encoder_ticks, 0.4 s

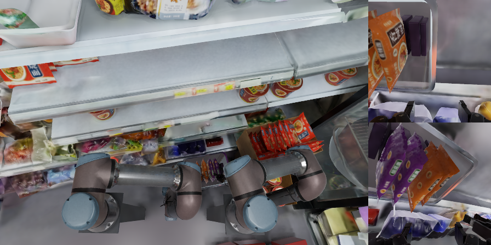R joints 17 26 101 -177 -57 -125, 294 -302 394, 38 67 -64, -71 65 27, 65. L joints 2 26 78 -192 -55 -101, 300 -60 335, 58 5 -81, -19 98 -8, 65. Camera -11 -29 1934, 41 -1 -91, 1 -100 2
2242,2342,3200,30,1403,626,65,2072,2348,2933,-141,1423,903,65

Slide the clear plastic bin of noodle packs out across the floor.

2255,2368,3155,44,1403,624,65,2065,2386,2875,-120,1423,893,65
